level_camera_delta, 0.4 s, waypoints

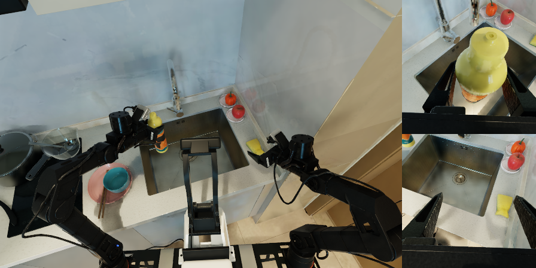R 196 720 439, -53 45 72, 80 1 59, 93. L -196 697 534, 45 44 77, 86 0 -51, 52. Camera 983, -2 82 57, 100 3 0

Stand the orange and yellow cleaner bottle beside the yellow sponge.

R379504570506464505500 L630491510504544496460
